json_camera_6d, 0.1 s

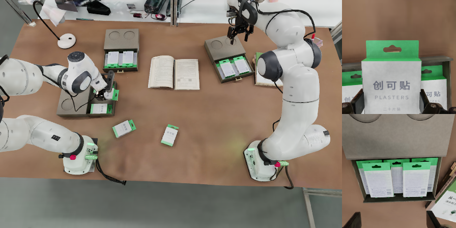R 414 -436 1093, 11 70 71, 96 -26 10, 88. L -397 -123 1082, 1 35 94, -5 93 -35, 72. Camera 1073, 0 -35 -94
{"right": {"position": [0.414, -0.436, 1.093], "rotation": [-0.252, -0.667, 0.701, 0.961, -0.258, 0.100], "gripper": 0.088}, "left": {"position": [-0.397, -0.123, 1.082], "rotation": [0.999, 0.042, -0.031, -0.050, 0.934, -0.353], "gripper": 0.072}}

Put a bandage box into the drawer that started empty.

{"right": {"position": [0.414, -0.436, 1.093], "rotation": [-0.252, -0.668, 0.701, 0.961, -0.258, 0.100], "gripper": 0.087}, "left": {"position": [-0.446, -0.129, 1.087], "rotation": [1.000, -0.011, -0.012, 0.006, 0.936, -0.353], "gripper": 0.071}}
